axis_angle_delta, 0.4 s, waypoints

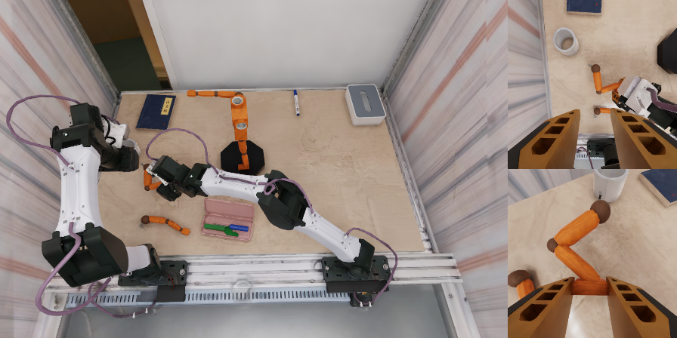R 275 282 62, 37 54 -75, 84 -54 2, 40. L 265 364 221, 34 0 -94, 0 -100 0, 39. Camera -171 4 939, 50 -1 -87, -2 -100 0

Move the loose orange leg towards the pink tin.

right position: -0.9 -0.5 -4.2; rotation: -0.95 0.33 -0.02 3.9; gripper: 2.9
left position: 0.0 0.0 0.0; gripper: 3.9
